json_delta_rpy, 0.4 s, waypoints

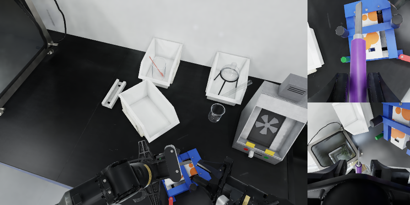R 353 -94 184, 31 90 -31, -53 -11 -84, 40. L 320 22 196, 41 -24 -88, -83 -50 -25, 17. Camera 171 -8 790, 51 16 -84, 30 -95 1

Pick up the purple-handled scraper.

{"right": {"position": {"x": 16.7, "y": 45.2, "z": -14.7}, "rotation": {"roll": -0.2, "pitch": -0.1, "yaw": 0.1}}, "left": {"position": {"x": 0.0, "y": 0.1, "z": 0.0}, "grip": 0.00}}
